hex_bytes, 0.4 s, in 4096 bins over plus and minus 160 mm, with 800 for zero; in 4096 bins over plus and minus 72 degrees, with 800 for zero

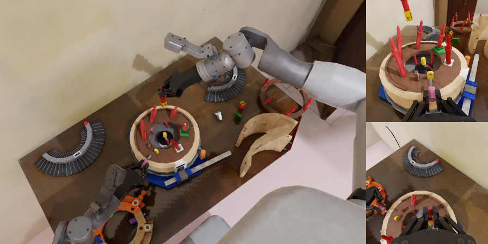R -65 638 456, -82 56 -9, -1 14 99, 8. L -121 777 278, 53 27 81, 84 0 -55, 11. Camera 901, 0 88 48, 100 0 0

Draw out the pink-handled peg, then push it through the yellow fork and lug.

7A4433AA28C07477AAFFF800800800800800800FFF
